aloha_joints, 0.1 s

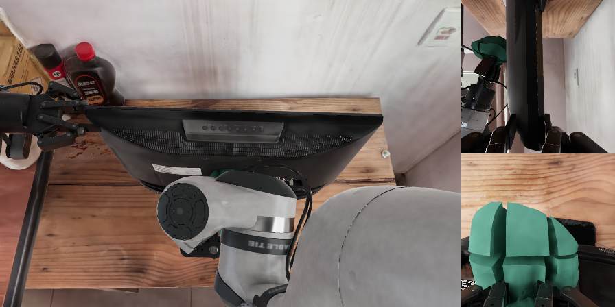R joints 22 -3 21 -155 -43 153 -98, 336 -20 228, 31 -16 -94, 5 99 -15, 30. L joints 6 15 22 -129 -65 80 -30, 453 234 379, 2 -98 -21, 100 2 3, 37. Camera 120 -20 975, 40 0 -92, -1 -100 0
[0.101, 0.261, 0.391, -2.246, -1.131, 1.396, -0.522, 0.42, 0.388, -0.049, 0.359, -2.700, -0.750, 2.667, -1.710, 0.34]

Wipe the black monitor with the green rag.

[0.101, 0.261, 0.391, -2.247, -1.132, 1.396, -0.522, 0.01, 0.365, -0.122, 0.332, -2.773, -0.769, 2.621, -1.766, 0.00]
